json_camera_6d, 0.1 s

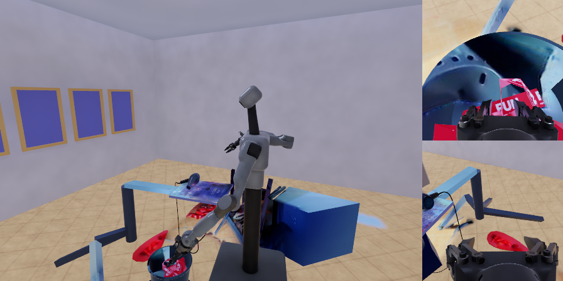R 142 107 2149, -81 58 4, -10 -21 97, 89. L -286 842 1483, -55 77 33, 29 -20 94, 41. Camera 738, 0 -98 -21
{"right": {"position": [0.142, 0.107, 2.149], "rotation": [-0.571, -0.788, -0.232, -0.103, -0.211, 0.972], "gripper": 0.089}, "left": {"position": [-0.286, 0.842, 1.483], "rotation": [-0.785, -0.608, 0.117, 0.293, -0.199, 0.935], "gripper": 0.041}}

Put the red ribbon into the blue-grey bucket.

{"right": {"position": [0.142, 0.107, 2.149], "rotation": [-0.571, -0.788, -0.232, -0.103, -0.211, 0.972], "gripper": 0.089}, "left": {"position": [-0.286, 0.842, 1.483], "rotation": [-0.784, -0.609, 0.117, 0.294, -0.198, 0.935], "gripper": 0.040}}
